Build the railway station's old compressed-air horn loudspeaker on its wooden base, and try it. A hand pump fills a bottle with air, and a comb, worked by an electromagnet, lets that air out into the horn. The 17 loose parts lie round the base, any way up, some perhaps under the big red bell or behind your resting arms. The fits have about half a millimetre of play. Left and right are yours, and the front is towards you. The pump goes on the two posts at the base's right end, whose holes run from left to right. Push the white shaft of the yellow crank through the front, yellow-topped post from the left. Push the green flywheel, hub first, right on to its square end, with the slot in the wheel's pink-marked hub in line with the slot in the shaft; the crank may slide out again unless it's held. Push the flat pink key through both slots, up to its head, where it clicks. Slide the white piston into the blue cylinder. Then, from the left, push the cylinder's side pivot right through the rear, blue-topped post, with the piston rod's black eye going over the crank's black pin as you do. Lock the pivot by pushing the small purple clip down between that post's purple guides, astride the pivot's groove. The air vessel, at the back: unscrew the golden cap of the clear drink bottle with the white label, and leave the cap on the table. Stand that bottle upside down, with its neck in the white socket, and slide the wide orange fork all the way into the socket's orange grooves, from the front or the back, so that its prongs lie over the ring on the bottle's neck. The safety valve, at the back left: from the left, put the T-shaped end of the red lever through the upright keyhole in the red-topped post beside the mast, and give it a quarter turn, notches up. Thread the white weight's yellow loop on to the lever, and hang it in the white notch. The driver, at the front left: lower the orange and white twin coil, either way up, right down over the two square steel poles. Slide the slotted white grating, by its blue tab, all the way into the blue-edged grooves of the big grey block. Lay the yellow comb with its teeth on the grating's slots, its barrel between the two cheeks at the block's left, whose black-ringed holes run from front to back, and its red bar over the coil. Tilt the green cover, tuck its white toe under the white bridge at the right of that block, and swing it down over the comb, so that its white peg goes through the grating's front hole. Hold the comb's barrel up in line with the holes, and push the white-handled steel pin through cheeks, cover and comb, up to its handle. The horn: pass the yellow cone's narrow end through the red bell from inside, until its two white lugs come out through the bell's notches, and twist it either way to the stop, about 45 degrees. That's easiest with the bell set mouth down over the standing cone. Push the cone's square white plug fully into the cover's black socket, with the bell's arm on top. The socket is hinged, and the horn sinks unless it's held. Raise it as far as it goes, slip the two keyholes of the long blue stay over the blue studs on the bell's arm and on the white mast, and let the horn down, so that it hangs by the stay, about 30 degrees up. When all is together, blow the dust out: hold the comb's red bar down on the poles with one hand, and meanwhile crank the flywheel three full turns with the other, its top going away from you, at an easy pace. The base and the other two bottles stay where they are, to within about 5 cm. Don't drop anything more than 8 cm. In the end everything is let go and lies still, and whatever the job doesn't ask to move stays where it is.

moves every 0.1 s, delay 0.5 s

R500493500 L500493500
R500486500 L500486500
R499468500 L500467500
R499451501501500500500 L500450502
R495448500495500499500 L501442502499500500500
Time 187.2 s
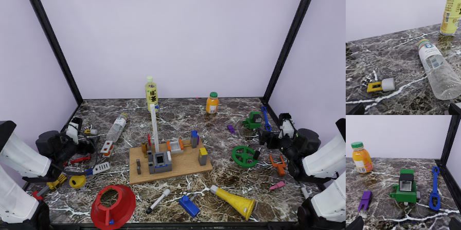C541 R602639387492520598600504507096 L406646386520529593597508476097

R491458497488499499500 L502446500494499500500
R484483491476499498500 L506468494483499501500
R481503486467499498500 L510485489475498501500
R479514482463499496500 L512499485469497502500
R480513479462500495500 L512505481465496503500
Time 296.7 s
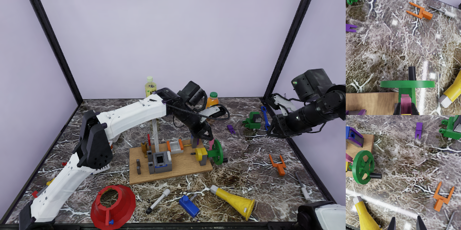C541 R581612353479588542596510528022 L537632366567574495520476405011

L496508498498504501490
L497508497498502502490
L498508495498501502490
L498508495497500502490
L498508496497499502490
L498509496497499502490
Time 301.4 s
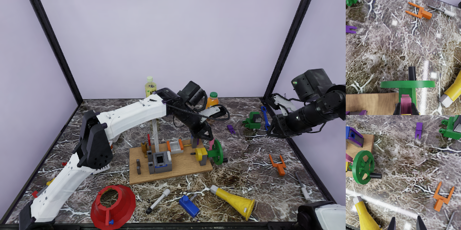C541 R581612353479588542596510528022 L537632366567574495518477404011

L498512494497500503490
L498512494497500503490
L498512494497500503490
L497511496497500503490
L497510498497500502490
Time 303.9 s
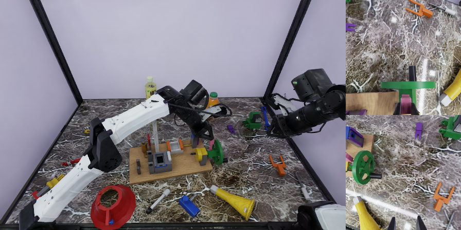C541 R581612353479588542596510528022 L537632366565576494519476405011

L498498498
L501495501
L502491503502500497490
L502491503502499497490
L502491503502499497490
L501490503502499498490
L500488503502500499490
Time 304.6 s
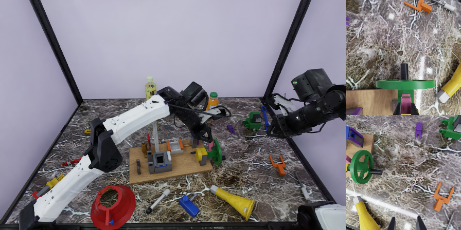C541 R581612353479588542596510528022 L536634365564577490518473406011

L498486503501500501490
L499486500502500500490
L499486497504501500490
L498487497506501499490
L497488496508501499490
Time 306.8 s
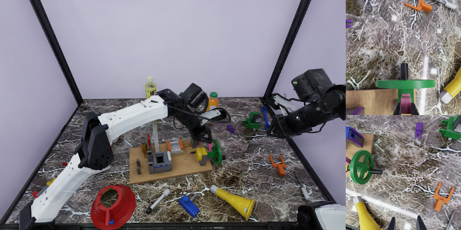C541 R581612353479588542596510528022 L536634364564577494518478404011

L499493500
L499493500
L499493499
L499493500
L499493500
L499493500
L500493500
L500493500
L500493500
L498493502
L496493504499499499490
L495494504
L496496504
L497499503
L499506504
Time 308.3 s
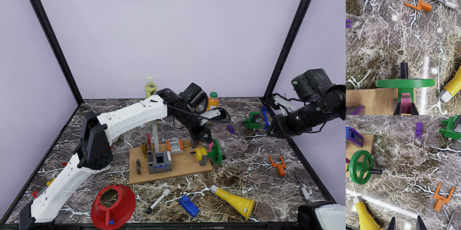C541 R581612353479588542596510528022 L535634363564577495518479404011

L506511507
L512512510502499497490
L514511510503499496490
L514511510503500496490
L514511510503500496490
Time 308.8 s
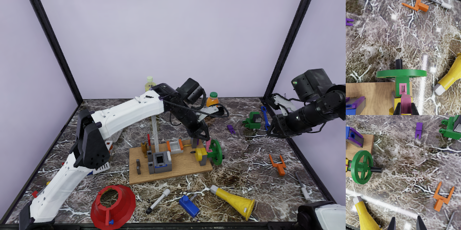C541 R581612353479588542596510528022 L532629362562578493518477404011

L514510510503500496490
L513510509503500497490
L510510508503499498490
L505509506
L501505504
L499505504502498502490
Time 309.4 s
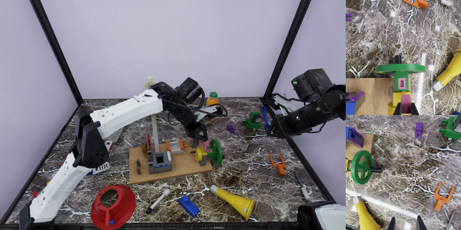C541 R581612353479588542596510528022 L531629362562578492518476405011

L498504503501499502490
L497500500
L496495497
L496495497
L496495497
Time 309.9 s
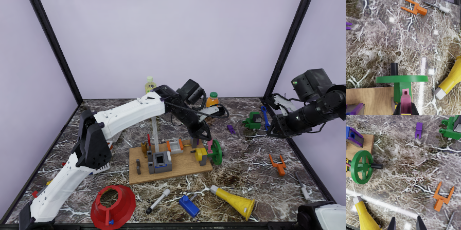C541 R581612353479588542596510528022 L534631364565575492517476404011

L497495497
L497495497
L497495497
L497496497
L498496498
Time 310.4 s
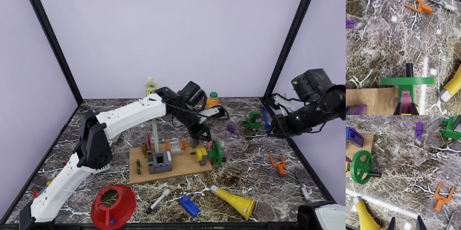C541 R581612353479588542596510528022 L535633365565576494518477404011

L499496498
L499497500
L500500502
L501502503
L502506504500500500490
L502510503
L503512503
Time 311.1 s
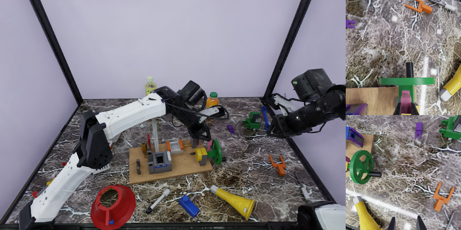C541 R581612353479588542596510528022 L534632365564576494518478404011

L503512503
L503512503
L503511503
L503512503
L503510504
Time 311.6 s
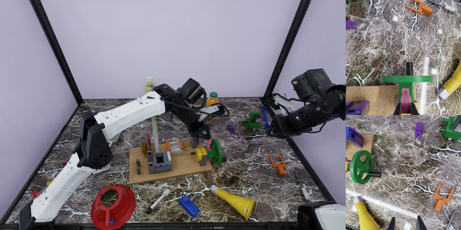C541 R581612353479588542596510528022 L534630365564577495519478404011

L502506503
L501500503
L499496503
L499496503499500499490
L499497504498500499490
L499497505495500498490
L498497505491501498490
L496498504490499496490
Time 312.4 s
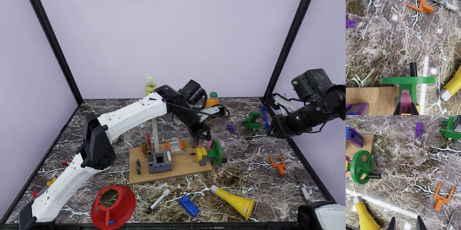C541 R581612353479588542596510528022 L534632365563577494519477404011

L497498503492499496490
L498498502494499497490
L498497502496499498490
L499497501497499499490
L499497501497499499490
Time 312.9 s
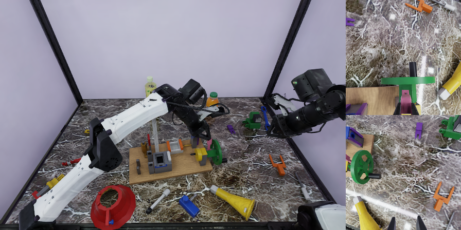C541 R581612353479588542596510528022 L534632366564576491518473405011

L499497501497499499490
L499497501
L499497501
L499497500
L500498500
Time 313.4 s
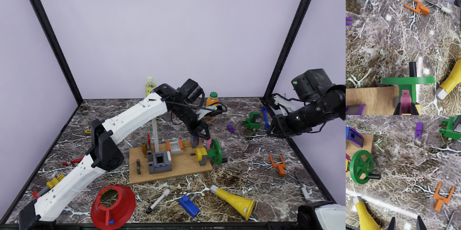C541 R581612353479588542596510528022 L534632367565575488517469406011

L500498499
L500498499
L500498499
L501498499
hold
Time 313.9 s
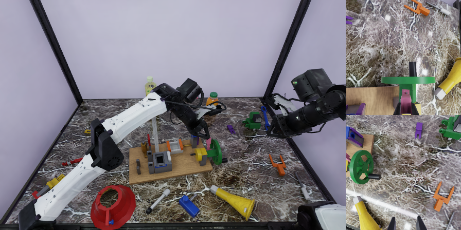C541 R581612353479588542596510528022 L534632367566574487518467407011

hold
hold
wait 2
L503499496
L504499494
L505499494501501500490
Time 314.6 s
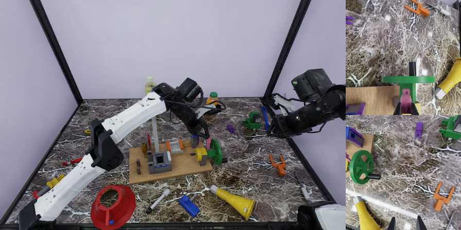C541 R581612353479588542596510528022 L533632367566574487518467407011

L506499492
L506499492501502499490
L506499493
L505499494
L505499494
L505499494
L505499494
L505499494
L504499495
L504499497
L503500499
L502499501
L501498502
L501498502
L501498502
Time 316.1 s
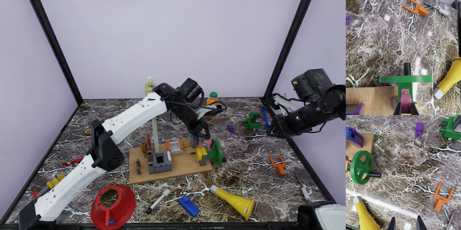C541 R581612353479588542596510528022 L534631366566574486518467407011

L501498502
hold
hold
hold
L500499500501500500490
